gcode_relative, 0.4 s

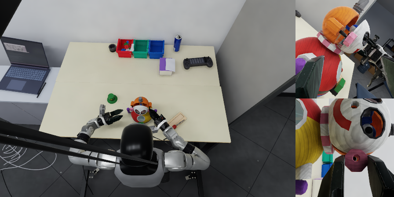R 271 -37 179, 75 66 0, 1 -2 100, 24. L 264 127 167, 33 -92 19, -77 -14 62, 65. Camera -110 -47 1058, 47 3 -88, 2 -100 -2

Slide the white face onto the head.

T1 G91 G1 X8.7 Y-0.8 Z-0.4 A-0.2 B-0.1 C0.0 S0.0
T2 G91 G1 X0.0 Y0.0 Z0.0 A0.0 B0.0 C0.0 S64.0
